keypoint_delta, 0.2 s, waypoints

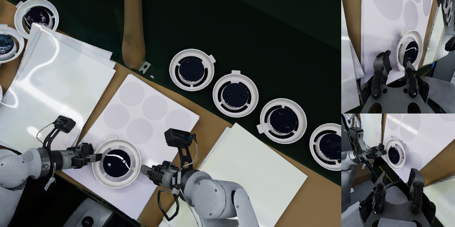R -49 827 33, -63 73 28, 75 66 -3, 60. L -229 918 79, 70 69 19, 71 -65 -28, 31. Camera 954, 0 98 22, 100 0 0

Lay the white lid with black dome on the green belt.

R500500500496497500503503500 L502503501480518508523478491
